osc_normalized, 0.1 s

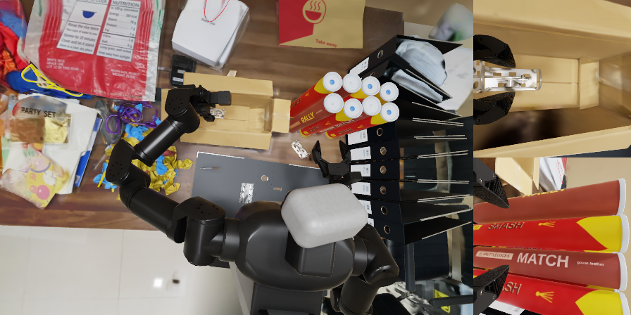R 372 -229 215, 95 15 -28, 16 -99 0, 92. L 428 254 95, 5 -36 -93, -99 -11 -1, 42. Camera 150 249 1158, 9 -12 -99, 15 -98 13

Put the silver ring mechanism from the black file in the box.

[0.000, 0.000, 0.000, 0.000, 0.000, 0.000, -1.00, 0.005, 0.001, -0.095, 0.000, 0.000, 0.000, 1.00]
